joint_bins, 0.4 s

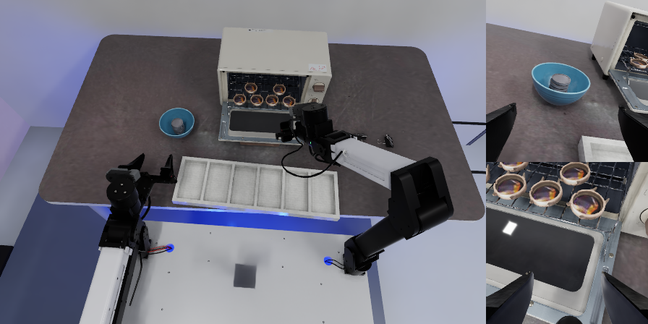R joints 27 87 50 0 6 5, 395 -127 108, 73 26 -63, 32 -95 -2, 58. L joints 0 0 0 -10 8 -12, 235 278 119, 98 -14 -17, -10 -97 21, 88. Camera -175 11 857, 49 2 -87, 6 -100 2

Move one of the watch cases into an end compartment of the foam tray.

93 119 137 122 72 88 168 128 128 128 128 128 128 255
